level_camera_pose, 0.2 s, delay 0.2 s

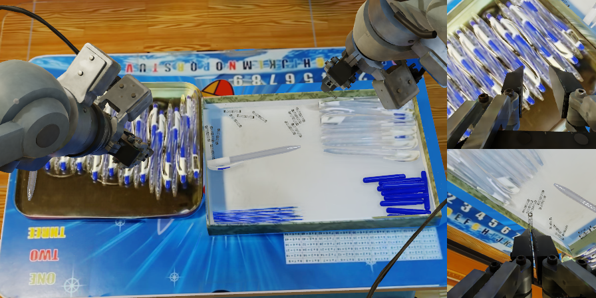R 140 807 581, -25 94 23, -70 -1 -72, 3. L -111 853 513, 31 87 38, 75 2 -66, 25. Camera 916, 0 86 51, 100 0 0
R535702395475594523430499428003 L472713378531587538575502434025

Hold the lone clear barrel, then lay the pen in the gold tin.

R535701396476594524430500428000 L487712381536590525553502415026
